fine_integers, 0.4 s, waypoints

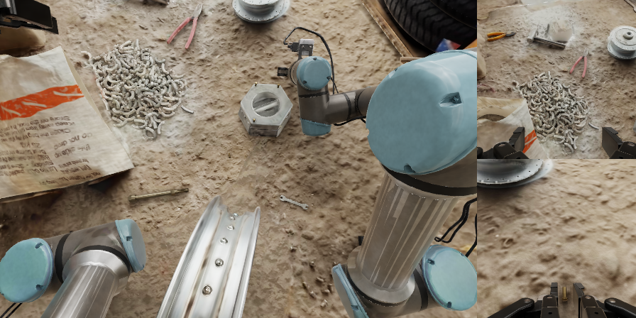R 616 -185 23, 58 -5 -81, -7 -100 2, 21. L 382 343 450, 51 0 -86, 1 -100 1, 88. Camera 72 3 770, 29 0 -96, 2 -100 0
61590,-18497,2277,29509,-906,9563,2088,38228,34268,45032,30250,152,8289,8754

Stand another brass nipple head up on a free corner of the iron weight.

61575,-18501,1308,29506,-902,9547,1836,38230,34266,45036,30249,152,8290,8760
